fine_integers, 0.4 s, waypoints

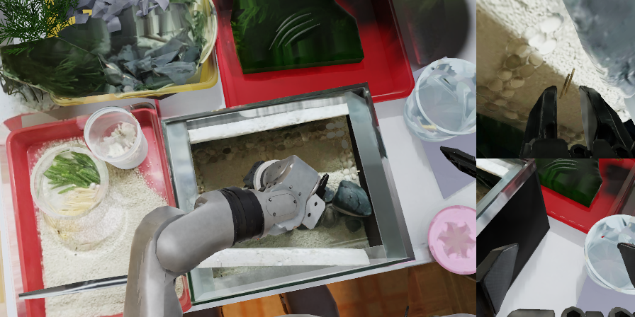R 237 -347 222, 70 40 -59, 46 -89 -6, 81. L 255 -48 91, 18 25 -95, -68 73 7, 18. Camera 138 5 843, 21 -5 -98, -23 -97 0
23709,-34676,22196,-25265,-5745,-12515,8140,25493,-4788,9120,-10389,26757,2498,1756

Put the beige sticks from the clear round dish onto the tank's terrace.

23712,-34675,22202,-25265,-5748,-12519,8140,24165,-5435,10977,-11336,27533,2188,3022
